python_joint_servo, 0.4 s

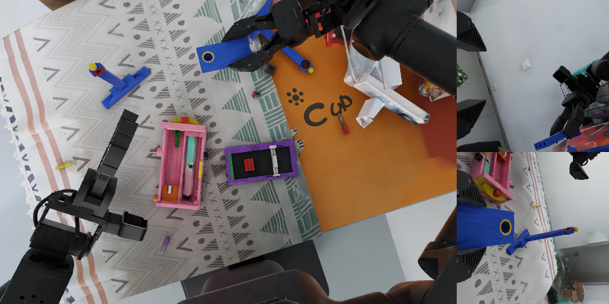R joints -68 -59 91 -81 -66 -3 62, 476 -132 126, -4 91 -42, 98 -5 -20, 56. L joints -100 90 -141 -150 -56 30 18, 372 83 298, 69 -71 16, 37 15 -92, 68. Camera 271 -55 808, -1 -1 -100, -31 -95 1
right.servo_j([-1.191, -1.038, 1.597, -1.410, -1.154, -0.060, 1.080])
right.gripper.move(0.056)
left.servo_j([-1.754, 1.567, -2.456, -2.626, -0.976, 0.528, 0.315])
left.gripper.move(0.068)

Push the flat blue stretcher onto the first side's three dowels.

right.servo_j([-1.144, -1.029, 1.573, -1.355, -1.043, -0.161, 1.059])
right.gripper.move(0.016)
left.gripper.move(0.069)
